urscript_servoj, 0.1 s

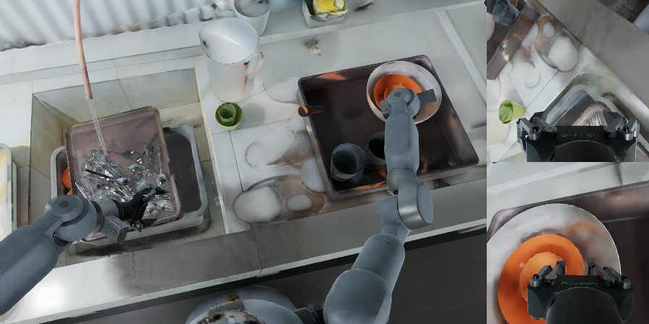R joints -13 44 -1 29 105 -8 52, 576 -823 94, 25 -60 -76, -95 1 -32, 31. L joints 117 25 -68 -120 -19 -6 40, 408 119 248, 19 -54 -82, -62 58 -53, 90. Camera 75 -30 1253, 37 -10 -92, -27 -96 0
servoj([-0.2340, 0.7723, -0.0112, 0.5054, 1.8293, -0.1382, 0.9052]) # right
rq_move(176) # right
servoj([2.0355, 0.4364, -1.1891, -2.0950, -0.3278, -0.1006, 0.6918]) # left
rq_move(28) # left

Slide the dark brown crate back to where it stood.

servoj([-0.2391, 0.7680, -0.0094, 0.5168, 1.8320, -0.1368, 0.9094]) # right
rq_move(174) # right
